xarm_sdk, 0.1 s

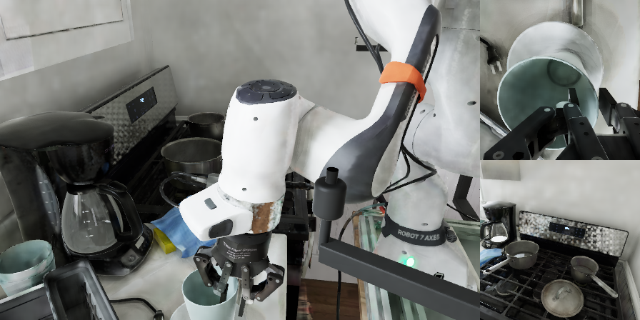R 323 331 110, 13 0 -99, -99 -1 -13, 28. Camera 215 723 543, 22 -88 -42, -97 -24 0
arm.set_servo_cartesian([322.7, 331.2, 109.9, -172.6, 0.1, -89.6])
arm.set_gripper_position(267)

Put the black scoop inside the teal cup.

arm.set_servo_cartesian([319.1, 326.2, 158.8, -172.9, -0.2, -89.5])
arm.set_gripper_position(284)
